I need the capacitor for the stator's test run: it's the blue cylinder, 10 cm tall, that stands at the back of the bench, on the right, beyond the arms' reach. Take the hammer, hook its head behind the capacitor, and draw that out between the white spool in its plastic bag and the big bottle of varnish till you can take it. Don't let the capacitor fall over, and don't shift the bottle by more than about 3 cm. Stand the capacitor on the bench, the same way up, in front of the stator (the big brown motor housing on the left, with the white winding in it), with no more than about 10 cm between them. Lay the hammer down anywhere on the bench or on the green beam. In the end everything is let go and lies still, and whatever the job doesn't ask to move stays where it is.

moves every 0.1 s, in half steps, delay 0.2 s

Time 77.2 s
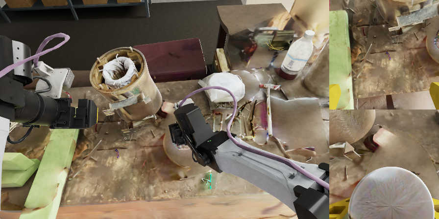C552 R509649346480566573596500527051 L437598325506585552600495497094

R443504485
R443504487500498498490
R443504489500498498490
R431506487500496496490
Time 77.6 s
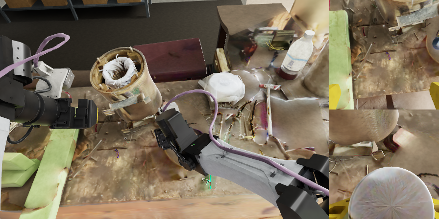C552 R497650344476565572595500532051 L437598325506585552600495497094

R447510483
R449516485498498496490
R449524489498500494490
R448526493500502494490
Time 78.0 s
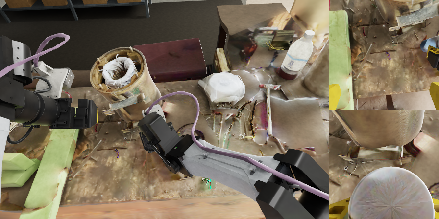C552 R485650342471564571593501537051 L437598325506585552600495497094

R441536491500502494490
R446542495
R458542504500506496490
R470540508502506498490
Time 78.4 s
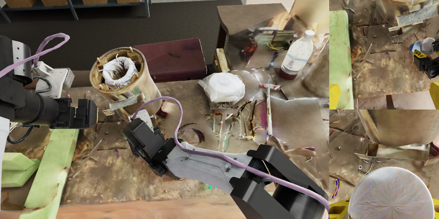C552 R475654341470565570592500540051 L437598325506585552600495497094

R488530507502506498490
R496520506504506500490
R500508504504506500490
R502504504504506500490
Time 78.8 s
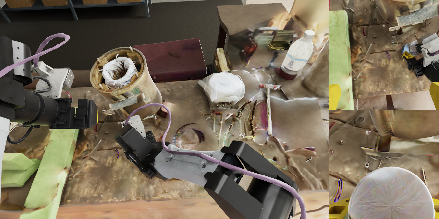C552 R469661341471567569592499540051 L437598325506585552600495497094

R504504502504506498490
R506506500502506496490
R506508498502506496534
R506508498502504496534
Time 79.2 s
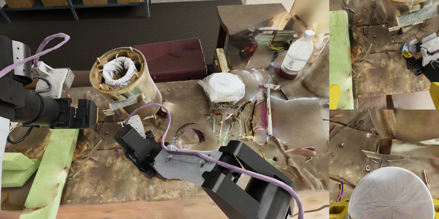C552 R469661342470565570592500539051 L437598325506585552600495497094

R506508498500504496529
R508514496498502494500
R510516493496502494500
R508516494496500494500
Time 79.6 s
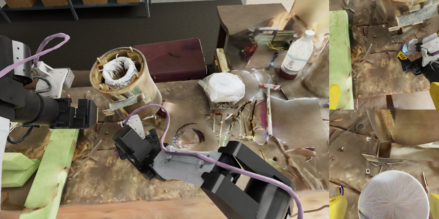C552 R468660342471563572593500538084 L437598325506585552600495497094

R506516494496500494500
R509504486496498496500
R511490479
R518460461498500498507
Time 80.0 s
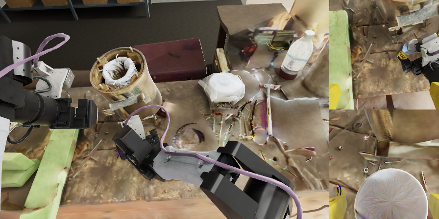C552 R469661342472564572593499537084 L437598325506585552600495497094

R527430445498500500507
R543396432498502500507
R553376431498504502500
R569380436494508498500
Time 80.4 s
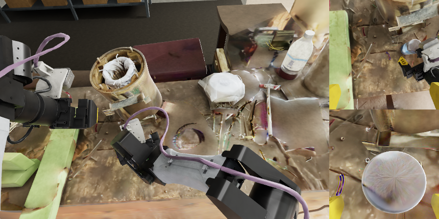C552 R470658336473566570592498538091 L437598325506585552600495497094

R581398436488512493500
R573432446486510491500
R560446459488508491500
R541470472492506492500
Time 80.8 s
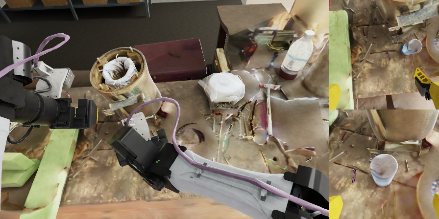C552 R477639327474566570594500535093 L437598325506585552600495497094

R527482483496504496500
R517486489
R514482493
R512480495
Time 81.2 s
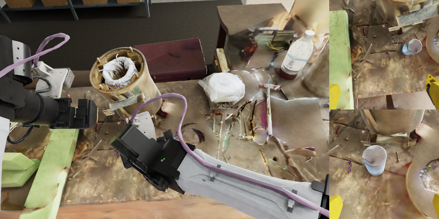C552 R482636324478571567594498533093 L437598325506585552600495497094

R510480495
R508482498
R506490498
R504500500
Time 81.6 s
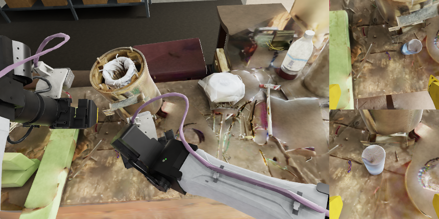C552 R483634323478570568595498532093 L437598325506585552600495497094

R504506500
R504508500
R502508500
R502506500
R502504500
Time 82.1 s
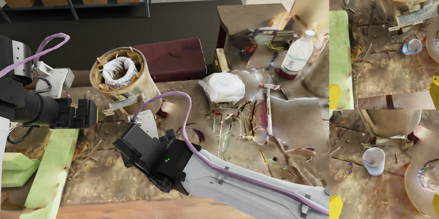C552 R483633323478570568595499532094 L437598325506585552600495497094

hold
hold
hold
hold
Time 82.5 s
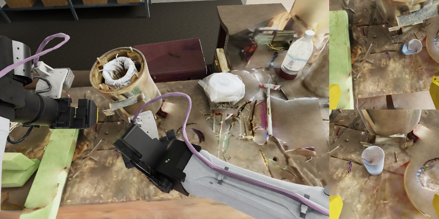C552 R484633323478570568595499532094 L437598325506585552600495497094

hold
hold
hold
hold
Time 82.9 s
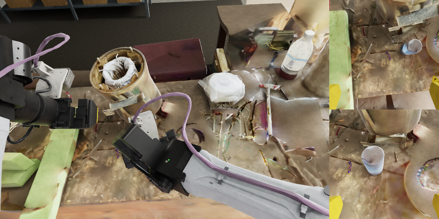C552 R484633323478570568595499532094 L437598325506585552600495497094

hold
hold
hold
hold
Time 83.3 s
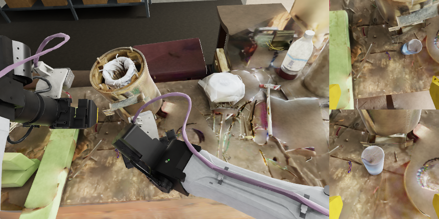C552 R484633323478570568595499532094 L437598325506585552600495497094

hold
hold
hold
hold
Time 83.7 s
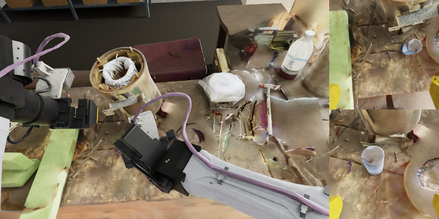C552 R484633323478570568595499532094 L437598325506585552600495497094

done
